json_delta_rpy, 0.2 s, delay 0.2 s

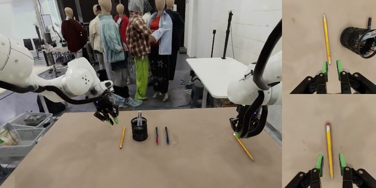R 481 -491 48, 0 0 -100, 0 -100 0, 31. L 525 114 111, 0 -35 -94, 0 -94 35, 19. Camera -148 -82 579, 90 7 -43, 5 -100 -7

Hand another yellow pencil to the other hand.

{"right": {"position": {"x": -0.8, "y": 3.2, "z": -18.0}, "rotation": {"roll": 0.1, "pitch": 0.0, "yaw": 0.0}, "grip": 0.38}, "left": {"grip": 0.23}}
